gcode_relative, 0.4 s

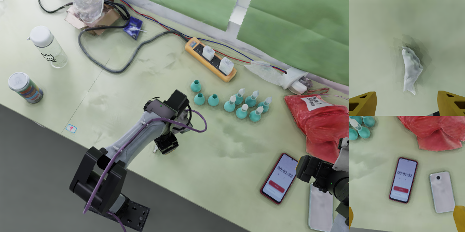R 279 -273 292, 45 3 -89, 1 -100 -2, 93. L 260 167 70, -2 1 -100, -62 -78 0, 55. Camera 36 39 1049, 31 12 -94, 36 -93 0

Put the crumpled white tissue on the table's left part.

T2 G91 G1 X-4.4 Y0.0 Z-40.4 A-0.1 B-0.3 C-0.5 S54.8
